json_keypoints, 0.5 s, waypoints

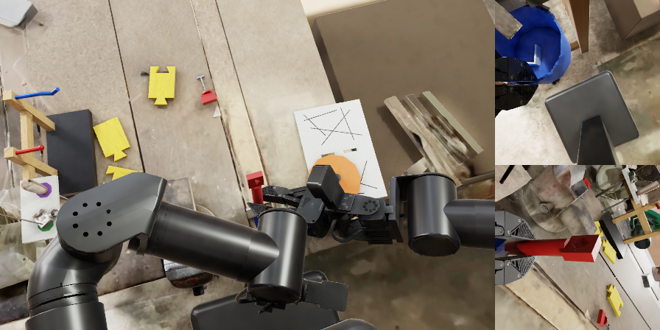R 333 -38 48, 42 72 -55, 74 -62 -25, 21. L 163 -24 -53, -3 0 -100, -91 42 3, 4. Camera 206 16 890, 24 -6 -97, -26 -97 0
{"right": {"points": [282.6, -124.6, 114.3, 318.3, -25.4, 53.4, 348.4, -50.7, 43.4]}, "left": {"points": [166.3, -23.3, 67.3, 151.9, -18.6, -52.4, 173.3, -28.6, -53.0]}}

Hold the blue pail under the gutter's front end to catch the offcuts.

{"right": {"points": [248.7, -126.6, 111.0, 290.2, -34.4, 45.7, 305.0, -46.9, 40.5]}, "left": {"points": [166.1, -23.4, 67.3, 153.3, -19.7, -52.3, 171.5, -28.1, -52.9]}}
